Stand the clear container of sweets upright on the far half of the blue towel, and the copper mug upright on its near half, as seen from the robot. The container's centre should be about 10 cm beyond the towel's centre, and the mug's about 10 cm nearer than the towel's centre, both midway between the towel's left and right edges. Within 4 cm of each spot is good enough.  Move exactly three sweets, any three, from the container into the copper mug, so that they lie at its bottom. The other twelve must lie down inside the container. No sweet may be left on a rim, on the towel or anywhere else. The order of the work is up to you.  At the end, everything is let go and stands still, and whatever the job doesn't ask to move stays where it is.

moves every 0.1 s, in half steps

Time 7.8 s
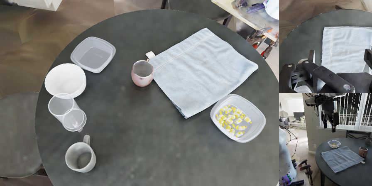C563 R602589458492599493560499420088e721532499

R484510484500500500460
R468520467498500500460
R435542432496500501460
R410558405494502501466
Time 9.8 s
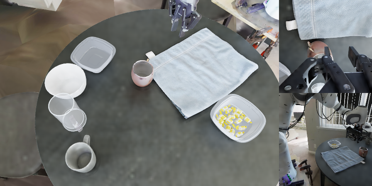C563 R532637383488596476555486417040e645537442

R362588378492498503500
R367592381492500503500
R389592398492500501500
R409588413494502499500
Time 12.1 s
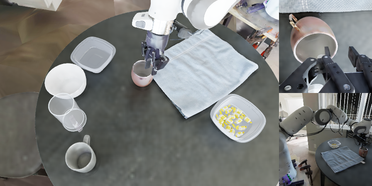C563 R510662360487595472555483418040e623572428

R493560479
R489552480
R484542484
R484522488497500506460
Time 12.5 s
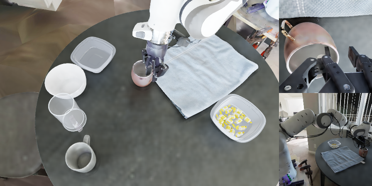C563 R510670358489596473555483418038e622577427

R483508492497500506460
R485500494497500506464
R486498496497500506474
R488498496499500504485
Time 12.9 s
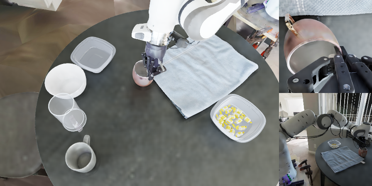C563 R509670357488595472555483418006e621579427

R490500497499500504494
R492500497499500504495
R492500497499500504495
R496500499
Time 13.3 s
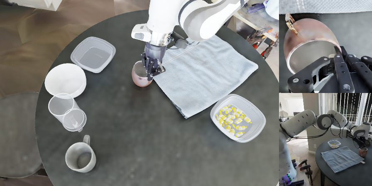C563 R509670357487595472555483418005e621579427

hold
hold
hold
R502476500
R502450500
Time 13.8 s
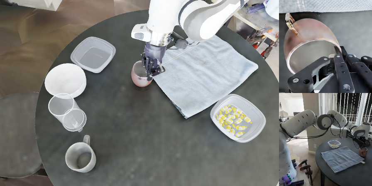C563 R508670356486595471555483418005e621579427

R502436502
R505428505
R509444509
R512462512505500495495
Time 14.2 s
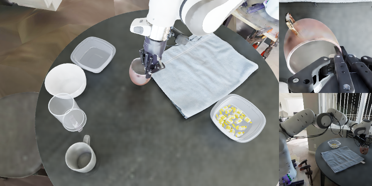C563 R507662355484594469556483419005e621577428

R514480514505500495495
R514488516505502495495
R514490516507502495495
R514490516507502495495
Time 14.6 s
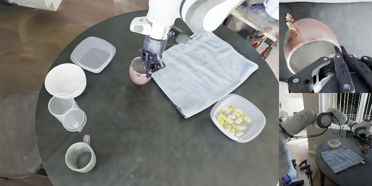C563 R507661355485594470556483419005e622576428

R512490514505500497495
R509490511
R509494507
R507498507
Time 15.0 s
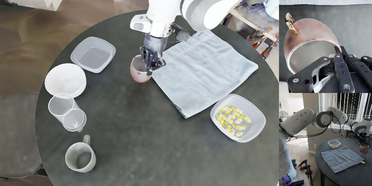C563 R508660356486595471555483418005e622575428

R506502503
R504502501
R502502498
hold
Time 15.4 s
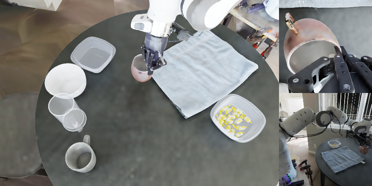C563 R509660357487595472555483418005e622574428

hold
hold
hold
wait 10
R525502510
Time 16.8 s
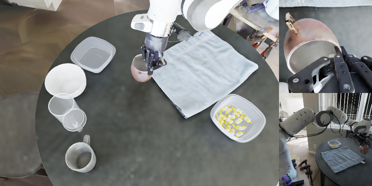C563 R508660357486595471555484418005e623573428

R550502519
R600502536
R596496534
R633490547501494496495
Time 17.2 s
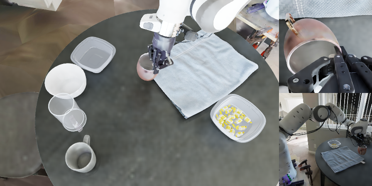C563 R516662360484595473554486417005e628563428

R659488559499494496495
R688488571497494495495
R709488578497492495495
R721490583497492495495
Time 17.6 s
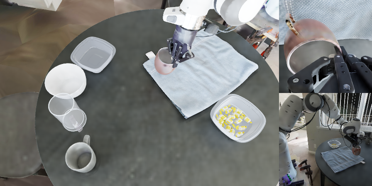C563 R536661367485595473556486418005e639546433

R726494588497492495495
R720492587496492497495
R710486584496492497495
R703480581496494499495
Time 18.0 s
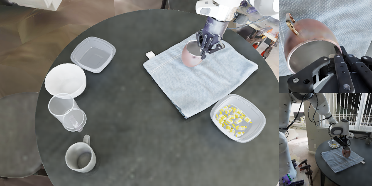C563 R567663379488596473557485419005e654532442

R680482572496494501495
R659488563496494501495
R615506544495496503495
R575522529495496503495
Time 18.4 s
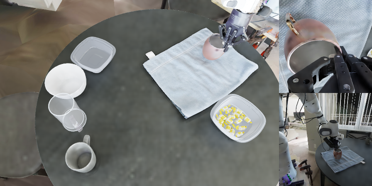C563 R590664388489596473558484420005e665524450

R535526513
R508526499
R491514491
R486506486
